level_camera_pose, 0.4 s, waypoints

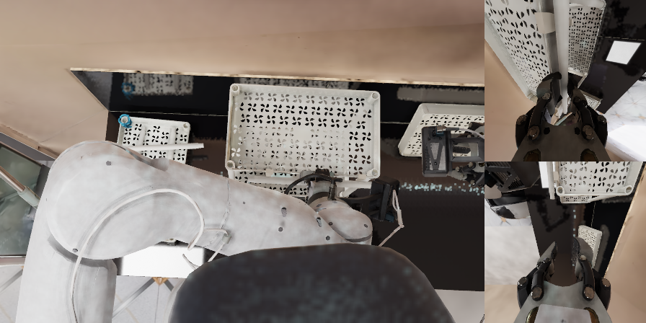R 342 709 146, -28 96 2, 5 0 100, 30. L 134 801 125, 3 86 50, -4 51 -86, 10. Camera 1064, 0 98 20, 100 0 0
R585677287472596502505500600030 L533700281503586550496551414010

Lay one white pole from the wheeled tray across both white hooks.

L533701281503586550495551414022
